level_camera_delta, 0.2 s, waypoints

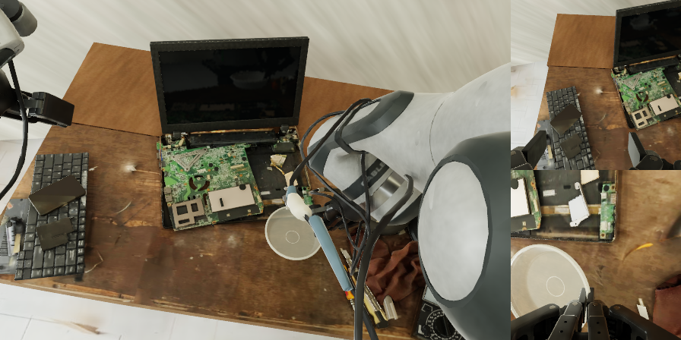R 193 781 368, -31 95 -4, 94 31 12, 5. L -269 459 373, 6 88 47, 99 -1 -12, 89. Camera 845, 6 83 55, 100 -8 0

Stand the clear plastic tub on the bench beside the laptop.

R505512494501500499495
